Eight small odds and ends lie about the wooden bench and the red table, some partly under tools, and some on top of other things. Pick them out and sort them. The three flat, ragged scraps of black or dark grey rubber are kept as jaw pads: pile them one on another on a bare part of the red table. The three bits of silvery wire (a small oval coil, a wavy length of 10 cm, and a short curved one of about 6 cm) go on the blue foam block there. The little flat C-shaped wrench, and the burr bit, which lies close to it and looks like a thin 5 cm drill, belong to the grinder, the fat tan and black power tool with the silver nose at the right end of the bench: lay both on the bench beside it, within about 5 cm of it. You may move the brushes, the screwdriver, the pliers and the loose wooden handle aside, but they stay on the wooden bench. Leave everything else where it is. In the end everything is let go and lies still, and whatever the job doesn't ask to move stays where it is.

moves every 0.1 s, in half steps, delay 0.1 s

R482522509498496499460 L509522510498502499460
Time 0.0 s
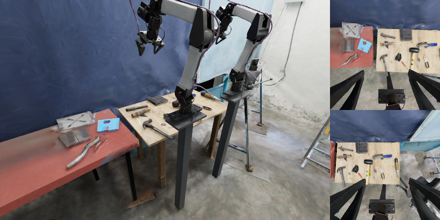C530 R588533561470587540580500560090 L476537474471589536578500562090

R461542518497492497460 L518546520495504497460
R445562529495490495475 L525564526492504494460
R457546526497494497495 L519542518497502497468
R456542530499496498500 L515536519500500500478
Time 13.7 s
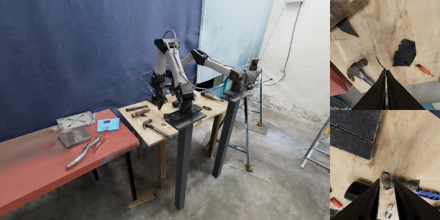C530 R519644574496600501550501587028 L488639497499600500594501535003

R463450468508516508490 L436498477499510498498
R461450471509518510490 L433502474498512499498
R464454464508522508490 L424504468497512497498
R472458472506518507490 L439508471497508497498
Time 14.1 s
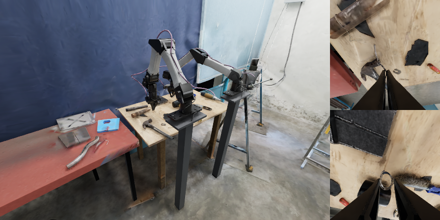C530 R516643566497600502554500584028 L476637494498600501594501534003

R469458469506518507490 L443514465495510495498
R471460466506518507490 L448520460492512492498
R470458458506520507490 L435522457492512492498
R471458468506516507490 L447520462492508494498
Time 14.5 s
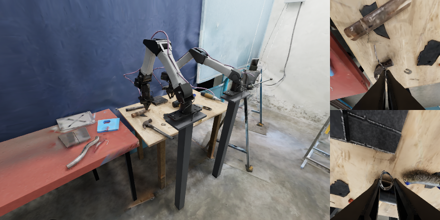C530 R512643558497600502559500581028 L464636490497600502595502532003

R468460465506516509490 L449520462494508493498
R468462465508518508490 L448522460494510491498
R469464459508522506490 L435522457494512491498
R470462471506518507490 L449522462494508491498
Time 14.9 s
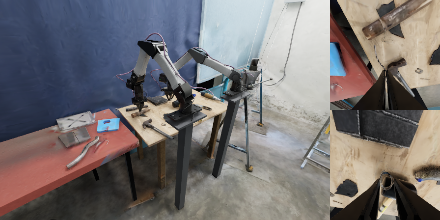C530 R509644550498600503562499578028 L453636486496600502595503531003

R469468469506518509490 L453520461494508491498
R470476471506520509490 L453522461493510489498
R470484462506520507490 L439524458493510489498
R476484471505518505490 L454524460494508491498
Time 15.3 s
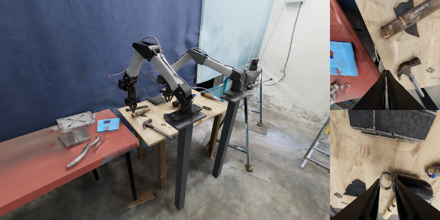C530 R506644543497600504566499575028 L443636483496600502596503529003

R478496473505516505490 L455524456493508489498
R480510478505518505490 L456524458493510489498
R480522478505518503490 L437526458495510489498
R486522485504516501490 L457526462495506489498
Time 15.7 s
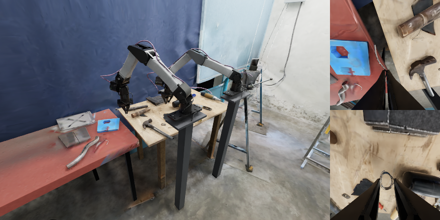C530 R503644536496600505570499571028 L430636479496600501596504527003

R491532488504514501490 L460530457495506489498
R495532495504514501490 L467536459495508487498
R492532502505514503490 L461538463495508487498
R493522504505512503490 L479536468495506489498
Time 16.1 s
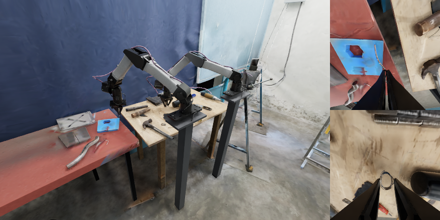C530 R502649532497600505573499568028 L421636475495600501596504526003

R491518506505508503490 L494542469495504487498
R490516509505506503490 L502550475495506487498
R490518509505506503490 L499556480497504488498
R496520507504504501490 L500556477497504490498
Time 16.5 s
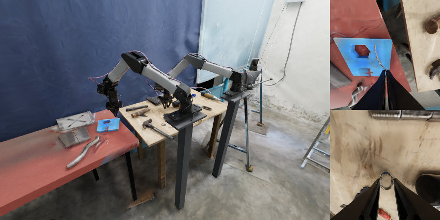C530 R501653532497600505575499566028 L415638473496600501597504525003

R498516507 L507550478497502490498
R496512507 L506546484498502492498
R496510507 L507544488498502492498
R494508510505504503490 L507546488498502492498
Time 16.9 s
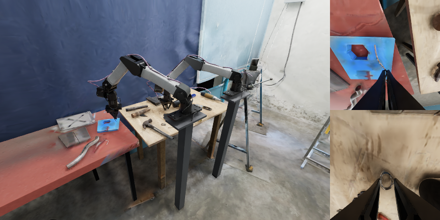C530 R501657532497600505575499566028 L414643471498600500597502524003

R496510507 L507546488498502494498
R496508507 L507542488498502494498
R498506507 L507536488
R498502507 L507534488
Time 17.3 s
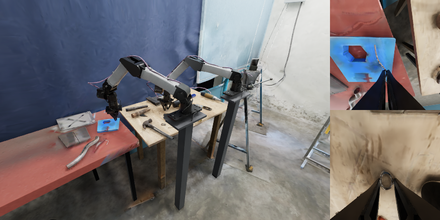C530 R501658532496600505575499566028 L414645471498600500597502524003

R500502506 L507532488
R500502506 L507532488498500494498
R500502506 L509532487498500494498
R502502506 L508528490
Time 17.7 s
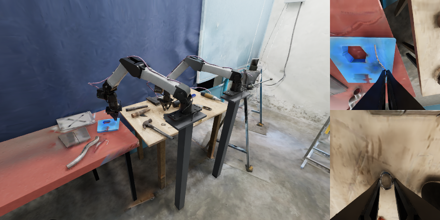C530 R501658532496600506575499566028 L414646471498600500597502524003

R501502504 L504516493
R503502503 L498504499
R503502503 L495496503
L495496503
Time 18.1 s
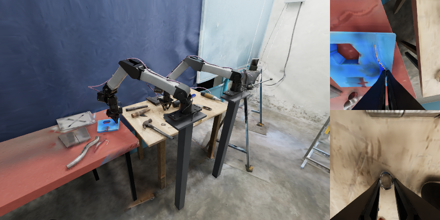C530 R501658532496600507576499565028 L416650469501600499597499524003

hold
hold
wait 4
R502502501499500498518 L502500501500500500514
R502502501499500498518 L502500501500500500513
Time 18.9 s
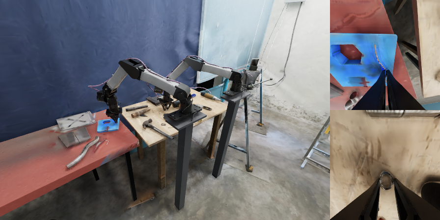C530 R501658532496600507576499565029 L415649470500600499597500524004

R502502499499500498516 L502500501500500500510
R501502496
R499502496
R499502496
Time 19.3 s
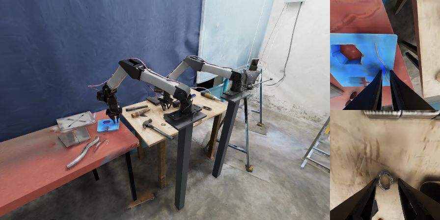C530 R501658533496600508576497565044 L415649470500600499597500524014

R498496494 L502494501
R500488494 L502490501
R501474496 L502480499
R501460496 L502470499
R501430489496490501500 L504452499
R502400483496480501500 L502434501499496498500
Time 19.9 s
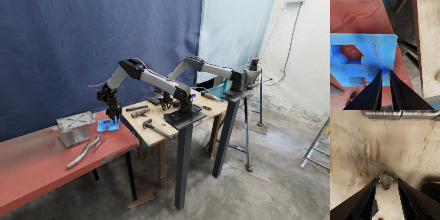C530 R501658533497600508576497565044 L415649469500600499597500524014

R499394457496468501500 L497414490500486500500
R487394435495460505500 L489402482503476503500
R481412428496460507500 L488408478503474503500
R490436414495458505500 L489428457501468504500
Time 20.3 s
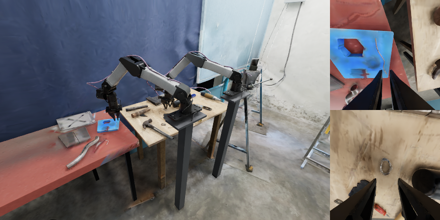C530 R504651529500600507570495572044 L416644469502600498596498527014

R498452412495458505500 L493448440501466502500
R496454422495462505500 L499462440500468500500
R489450420496460507500 L492466438501466502500
R481444418495460512500 L486464438502466506500
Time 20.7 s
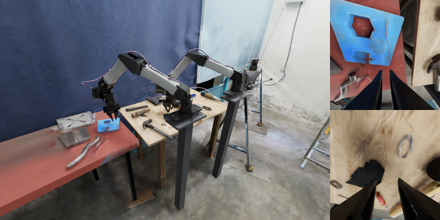C530 R508650514503600505552495585044 L416639459503600499591497542014

R480442425495464512500 L482462449502468508500
R483444418494462510500 L480462445500468508500
R484446415494460510500 L477464442501466510500
R490448422494462508500 L480466447500470508500
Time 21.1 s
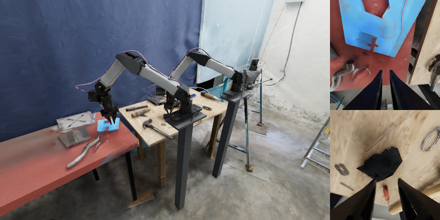C530 R509650504502600504537496593044 L416638451505600499584497554014

R492448415494460508500 L480472441500468508500
R492448413494460508500 L478476440500466508500
R489448420494464508500 L481478445500468508500
R490452416493462506500 L482486447500468508500
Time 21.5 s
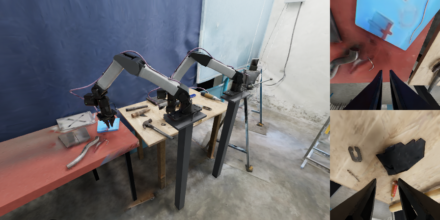C530 R511650491503600504517496598044 L415639440504600499573497568014

R493454417493462506500 L484492453500470508500
R492456423495466505500 L484496461500474506500
R493462432495468505500 L486502471500476506500
R492468444495474503500 L490510478499480504500
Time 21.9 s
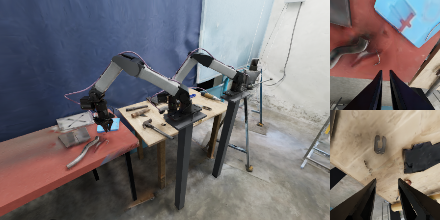C530 R513650479503600504499496600044 L414640433503600500563499577014

R488472455495478503500 L492516486499482504500
R488476462495482503500 L499520488498484501500
R494480470494486502500 L503520489499488498500
R500488477496488499500 L506522490499488498500
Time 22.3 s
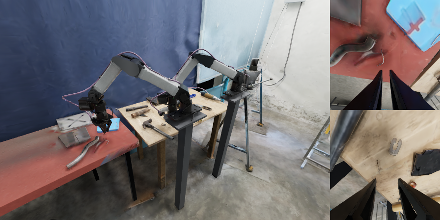C530 R512648474501600503490497599044 L412641431500600500558500581014

R501496479496488499500 L504522491499488498500
R501500481496488499500 L502522491500488500500
R501502479496486499500 L504524493499488498500
R498500478496486499500 L502524493499488498500
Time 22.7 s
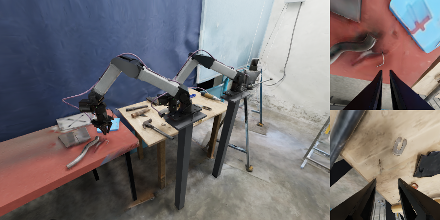C530 R513650473502600504486497599044 L412643430500600500555500584014

R493494479494488502500 L504518493498490499500
R493488481494492502500 L500512494498492501500
R492484484495494503500 L498506494
R492482484495496503500 L500504494
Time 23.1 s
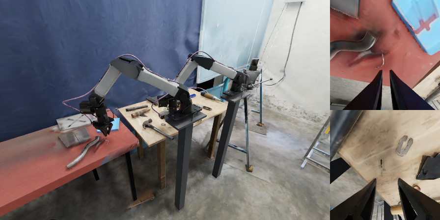C530 R513652472503600504482497598044 L413645430501600500553500585014

R492484484495496503500 L502504493
R494482485494496502500 L504504493
R494484485494496502500 L504504493
R493484489 L505504495
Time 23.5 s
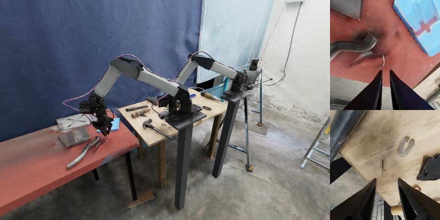C530 R513652471503600503481498598044 L412645430500600500551500586014

R492484494 L503504495
R493484496 L501502498
R493484498
R494486500
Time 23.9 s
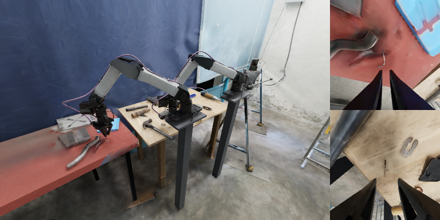C530 R513652470503600501480499598044 L413645430500600500551500586014

R494486500
R492486500
R494490500
R496496501
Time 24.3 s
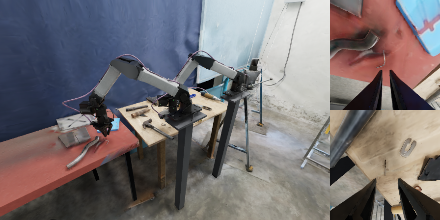C530 R513651470502600501480499598044 L413645429500600499551501586014

hold
hold
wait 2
R495516495502502499478 L496516501
R488528493502504499478 L494530500500502500500
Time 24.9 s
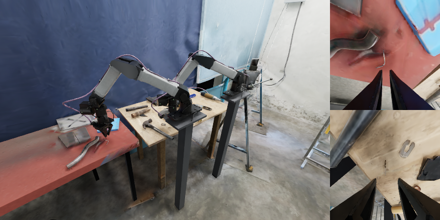C530 R512650470502600501480500598040 L413646429501600499551500586014

R487534491502506499487 L492532500
R507554496503506495500 L489528499501504502500
R530570505503506489500 L485518500
R535572507503506489500 L482512501502504506500
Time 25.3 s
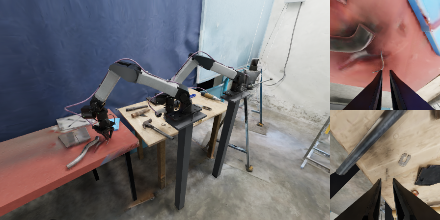C530 R506648468497600500481500598023 L414652429503600499551499586014

R526564506504506491500 L484510500502504506500
R520556505502506493500 L485510500502504506500
R516556504503504495500 L485512500501504504500
R518556504503504495500 L485512500
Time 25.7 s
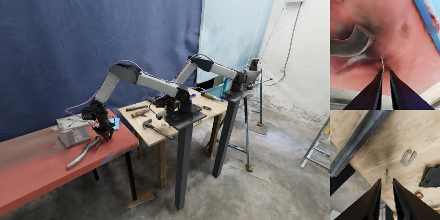C530 R508653468499600500482500598023 L414654429503600499551499586014

R518554504503504495500 L487514499
R518550504503504495500 L494514500
R518544504503504495500 L496506499
R518540504503504495500 L494506500
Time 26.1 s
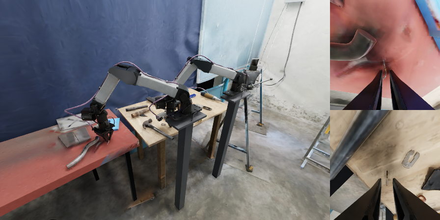C530 R508655468499600500482500598023 L413655429502600499551500586014

R518540504503502495500 L496506499
R519540503503502495500 L496506499
R519540503503502495500 L496506499
R519536503502502493500 L496506499
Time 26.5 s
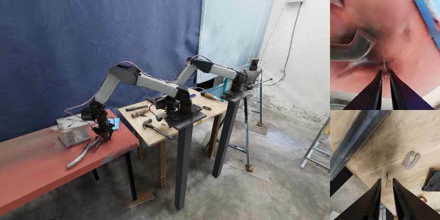C530 R508656468499600500483500598023 L412655429502600499552500586014

R515522502 L498506501
R507510502 L500506500
R507510502 L502506499
R507510502 L500506500
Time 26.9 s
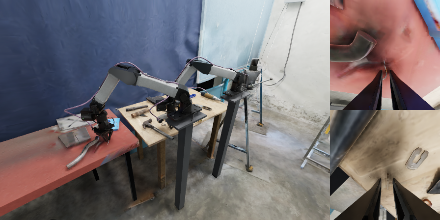C530 R509658468501600501484499599023 L412655429502600499552500585014

R507510502 L500506500
R507510502 L500506500
R507508502 L500506500
R507508502 L500506500
R507508502 L502506499
R507508502 L502506499
R507508502 L502506499
R507508502499500498478 L502504499501500502485
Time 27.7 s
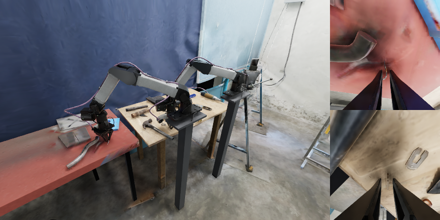C530 R509658468501600501484499599023 L412655429502600499552500585014

R507508502499500498478 L502504499501500502485
R509508504499500498492 L505506503
R511502503 L507506504
R511502503 L507504504
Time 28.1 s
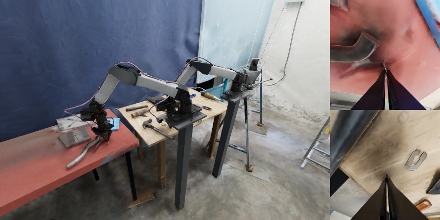C530 R509658468500600501484499599002 L411655429501600499552500585004

R514504505 L507506504
R514482505 L507484504
R514462505 L507464504
R512448505 L507450504
R509434504 L505438503
R502436501 L503438503
R494436500 L499438504
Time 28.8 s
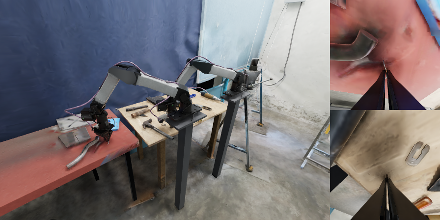C530 R511658469502600502484499599002 L412655429500600499552500585004

R482436496 L495438505
R476436496498500507499 L493438504
R476436496498500509499 L493438504
R474436494498500509499 L493438504
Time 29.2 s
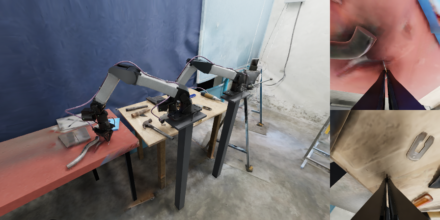C530 R514658469506600502484499599002 L413655429502600499552500585004

R474440494498500509499 L486442504
R476454494498500509499 L483452505
R484474496 L486470504
R494492500 L495490503
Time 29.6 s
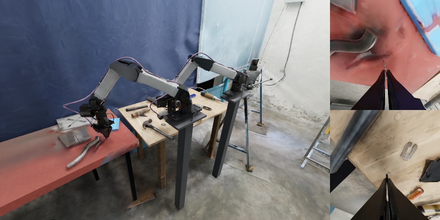C530 R511651469502600502484499599002 L413649429502600499552500585004

hold
R502504501 L501504502
R501504502 L499504502
R500504500 L499504502
R500504500 L499504502
L500504500
L500504500
L500504500
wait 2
R509476510500506500499 L499494502500502500497
R520450520500512500499 L499486504500506500497
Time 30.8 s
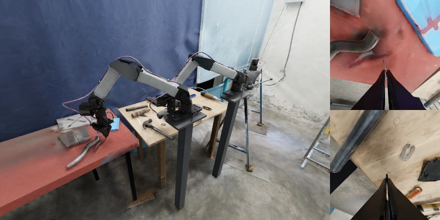C530 R510650468502600501484499599002 L412647429501600500552500585004

R526428528500516500499 L500478506500508500497
R527424539499520504499 L499470511500510500497
R531436554498522507499 L497464519500512500497
R545458569499524504499 L494458526501514502497
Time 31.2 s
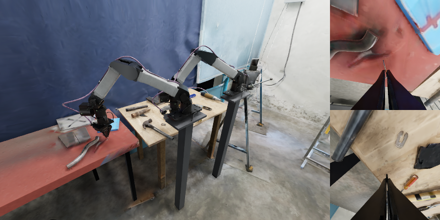C530 R516642472503600502489499599002 L413647429502600499554499584004

R533478554499518502499 L492460523499512502497
R529486548499516504499 L488462524499512504497
R529488548498516509499 L488464526501512502497
R542486559498518509499 L489466528501512502497
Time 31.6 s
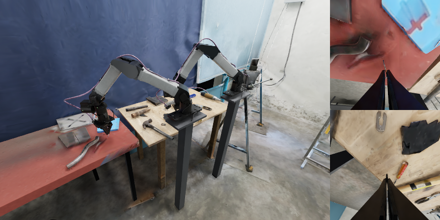C530 R525639482505600502499498600002 L413644433503600499558499581004

R527486549498516509499 L488468524499510504497
R520488553499516511499 L491472527499510504497
R524488552499516511499 L491474529501512504497
R541490562500518508499 L490472532501512504497
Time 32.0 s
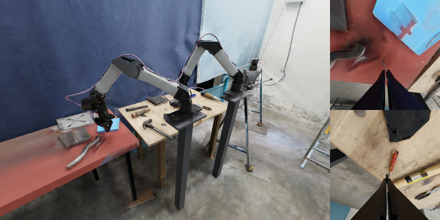C530 R532639489505600501506498600002 L413643436502600499562499579004

R530490550500514508499 L488472526501510504497
R528492551500514508499 L486474526501510504497
R528492553500514508499 L487474528499512504497
R543492561500516508499 L488478534499514504497
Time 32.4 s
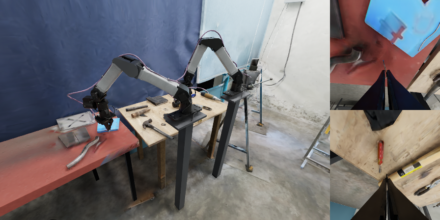C530 R541638499505600501516498599002 L412642441502600499566499575004

R532492552500512506499 L491480527501512502497
R532492552500510508499 L491482527501512502497
R531492554500510508499 L493486527501510502497
R545492563502512506499 L495490530500512500497
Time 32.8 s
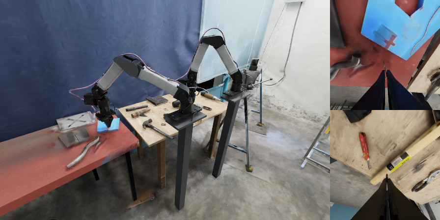C530 R548638507504600500525499597002 L411641445501600500570500572004

R534494551502510506499 L498494525499510498497
R534494551502510506499 L499496529499512498497
R539494554502508506499 L503502528499512498497
R550494564502510506499 L508510529499512496497
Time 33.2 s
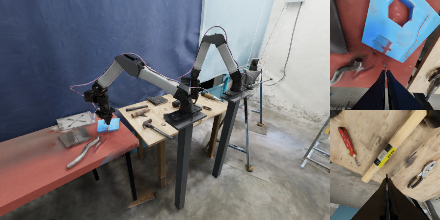C530 R556638516504600500533499594002 L409638449499600500573501569004

R538496552501508504499 L508512523499510496497
R538496550502508506499 L506512523499510496497
R539496554502508506499 L508518523498510494497
R553496561501510504499 L509522525498510494497
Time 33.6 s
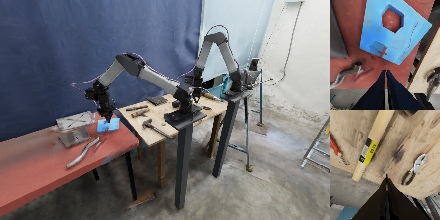C530 R563637524503600499541499591002 L409637453498600500576501565004

R541496553503508503499 L511524520498508492497
R540496550503506503499 L515526519498510492497
R542496551503506503499 L515526517496510493497
R553496561503510503499 L513524519497510495497
